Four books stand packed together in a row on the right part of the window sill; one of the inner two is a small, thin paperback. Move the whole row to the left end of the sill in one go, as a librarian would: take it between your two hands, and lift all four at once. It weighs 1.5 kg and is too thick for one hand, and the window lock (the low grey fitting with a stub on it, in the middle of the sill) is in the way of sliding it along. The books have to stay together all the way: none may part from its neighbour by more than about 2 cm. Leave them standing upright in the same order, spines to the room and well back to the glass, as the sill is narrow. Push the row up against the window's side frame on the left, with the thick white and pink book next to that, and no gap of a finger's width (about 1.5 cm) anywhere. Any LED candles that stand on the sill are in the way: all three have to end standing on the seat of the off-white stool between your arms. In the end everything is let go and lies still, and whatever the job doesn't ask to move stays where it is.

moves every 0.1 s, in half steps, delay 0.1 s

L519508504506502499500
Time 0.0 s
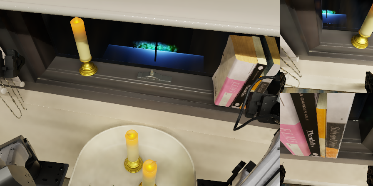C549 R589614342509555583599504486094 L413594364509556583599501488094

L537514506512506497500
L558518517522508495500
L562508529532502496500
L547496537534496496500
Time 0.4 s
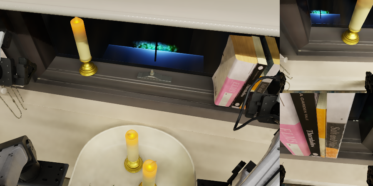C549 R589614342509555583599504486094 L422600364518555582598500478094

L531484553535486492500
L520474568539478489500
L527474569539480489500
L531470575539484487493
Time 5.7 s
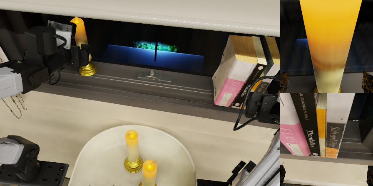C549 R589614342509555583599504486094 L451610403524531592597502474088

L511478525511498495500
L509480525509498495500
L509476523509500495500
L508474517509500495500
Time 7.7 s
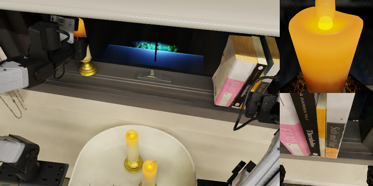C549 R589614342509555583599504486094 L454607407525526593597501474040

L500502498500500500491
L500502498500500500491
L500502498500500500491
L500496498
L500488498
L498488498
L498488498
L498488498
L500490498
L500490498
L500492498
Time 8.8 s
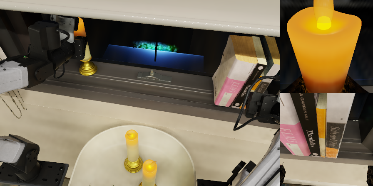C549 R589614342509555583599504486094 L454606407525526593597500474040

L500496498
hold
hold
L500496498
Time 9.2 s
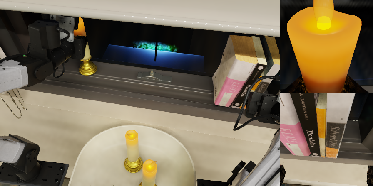C549 R589614342509555583599504486094 L454606407525527593597501474040

L500494498
L500494498
L498496500
hold
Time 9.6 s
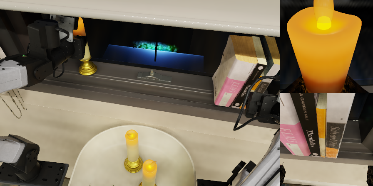C549 R589614342509555583599504486094 L454605407525526593597501474040

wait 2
L497500476
L492502451
L483506426
L481528412494498503490
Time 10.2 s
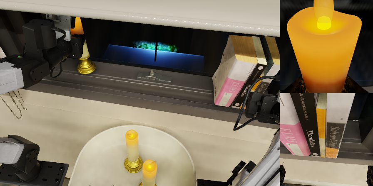C549 R589614342509555583599504486094 L453601403525522594597500474040

L479550412489498505490
L483560444485496508490
L481566444483496508490
L484566435483496508490
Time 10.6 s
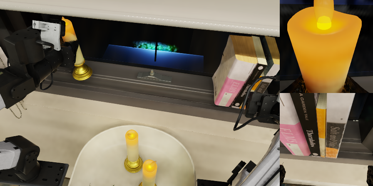C549 R589614342509555583599504486094 L450598390527518595596499473040

L484566417485498508490
L483558440487496508490
L490568447485496510490
L499582444483498512490
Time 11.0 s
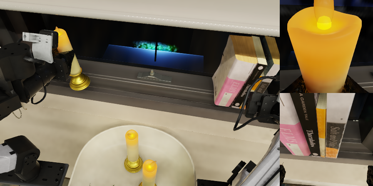C549 R589614342509555583599504486094 L449598378529517594596497471040

L511594428484504514490
L500580452486498514490
L497576460490494513490
L505582461492494513490
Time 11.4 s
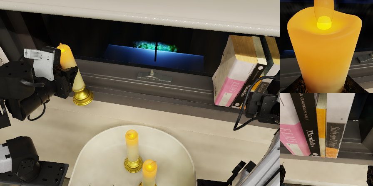C549 R589614342509555583599504486094 L453604367537519591593496463040

L522592447492502513490
L508576465495496513490
L502568469497492512490
L504570465499492510490
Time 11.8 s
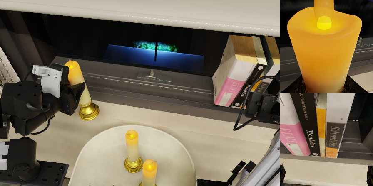C549 R589614342509555583599504486094 L459612358543522587590496456040

L520580449499500512490
L508576469500496516490
L505574471504494518490
L506572467506494513490
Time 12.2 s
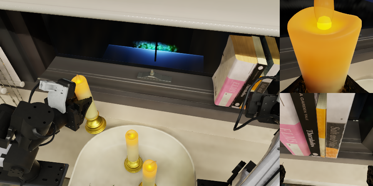C549 R589614342509555583599504486094 L464618350549524584587494451040

L518578449506502515490
L506570467508498515490
L501562474509496511490
L502558469511498507490
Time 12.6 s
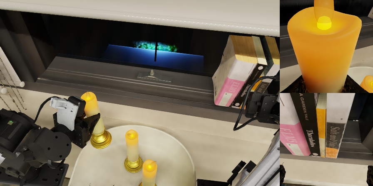C549 R589614342509555583599504486094 L470625341553527580584495446040

L513566456513504510490
L505554471513502510490
L500552482513500505490
L500556482512500501490
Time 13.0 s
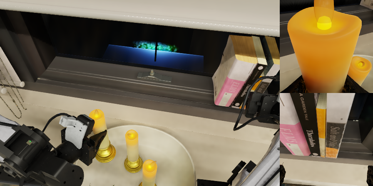C549 R589614342509555583599504486094 L475634333556529577581498442040

L507572475512504503490
L499592488515502506490
L488586503512498501490
L485572510510496497490
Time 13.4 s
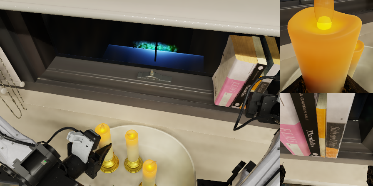C549 R589614342509555583599504486094 L478645328558529576579501439040

L485550512509498495490
L485542512512498497490
L484536514514498498490
L482536516517498504490
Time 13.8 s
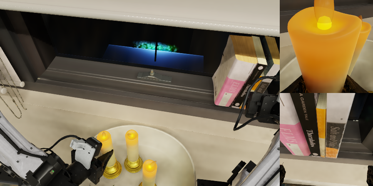C549 R589614342509555583599504486094 L478654327559529576580496440040

L476530519517498506490
L474524519517498506490
L474518521519498508490
L470518522519498510490
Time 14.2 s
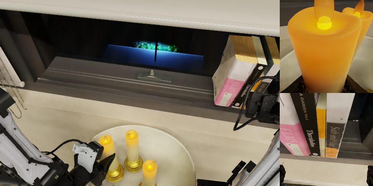C549 R589614342509555583599504486094 L479658327559529575580493440040

L469520524522498511490
L469522524522498513490
L467522524522498513490
L469514524522498513490
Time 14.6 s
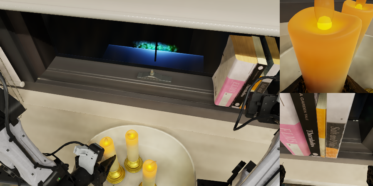C549 R589614342509555583599504486094 L480661327560529575580492440040

L467508524522498513490
L467506526522498513490
L465506526522498513490
L465506526522498515490
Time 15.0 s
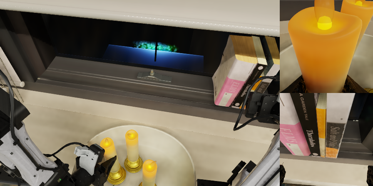C549 R589614342509555583599504486094 L480661326560528575579490440040

L463506527522498515490
L470506522520498514490
L480502515515500510490
L489500507509500507490
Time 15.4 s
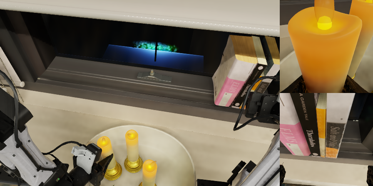C549 R589614342509555583599504486094 L477662329558526577580497440040

L494500503504500503490
hold
hold
hold
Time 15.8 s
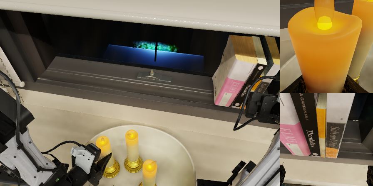C549 R589614342509555583599504486094 L476662329558524578580501440040

hold
hold
L500502500498500500529
L502502500498500502529
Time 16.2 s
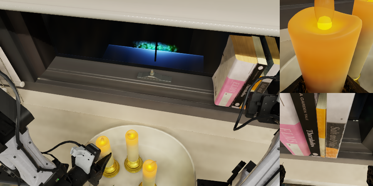C549 R589614342509555583599504486094 L476662330558524578580501440044

L502502500498500500518
hold
hold
hold
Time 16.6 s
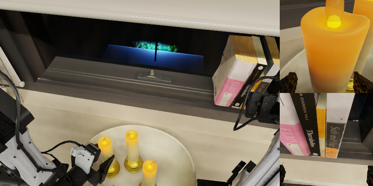C549 R589614342509555583599504486094 L476662330558524578580502440067

L504476498
L504452498
L504424498
L500414500
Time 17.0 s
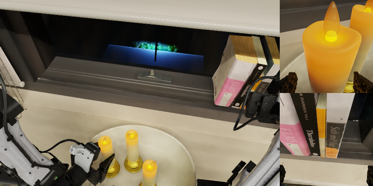C549 R589614342509555583599504486094 L477657329558524578580499440067

L491440505503500510500
L485444506506500515500
L482440504508500515500
L486430500503500510500
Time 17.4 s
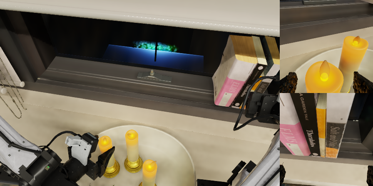C549 R589614342509555583599504486094 L477645329558523578580498441067

L486422498501502508500
L482420500503500508500
L480414498503500508500
L482438500503500508500
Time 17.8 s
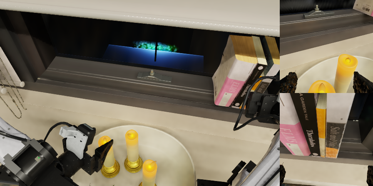C549 R589614342509555583599504486094 L477632327558524578580498440067

L489438509503496508500
L498434518505494505500
L512414517502492502500
L508436515502494502500
